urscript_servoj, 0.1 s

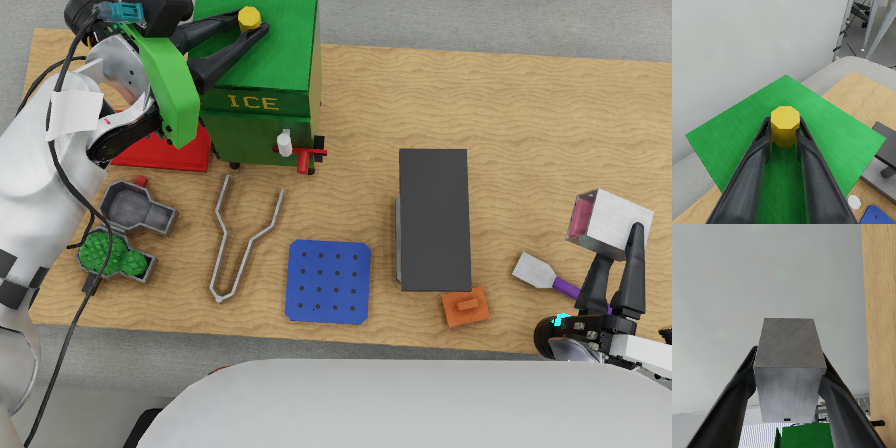R joints 11 -29 19 -19 122 17 -38, 273 -230 170, 96 -27 2, 8 23 -97, 34. L joints -65 40 -54 18 -68 -20 20, 417 96 291, 64 -72 -26, -75 -66 0, 16. Camera 131 24 811, 24 0 -97, 1 -100 0
servoj([0.1931, -0.5056, 0.3239, -0.3312, 2.1262, 0.2994, -0.6595]) # right
rq_move(45) # right
servoj([-1.1314, 0.6969, -0.9413, 0.3121, -1.1872, -0.3439, 0.3573]) # left
rq_move(157) # left

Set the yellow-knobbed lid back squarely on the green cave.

rq_move(255) # right
servoj([-1.1189, 0.6899, -0.9485, 0.3267, -1.1722, -0.3513, 0.3361]) # left
rq_move(255) # left
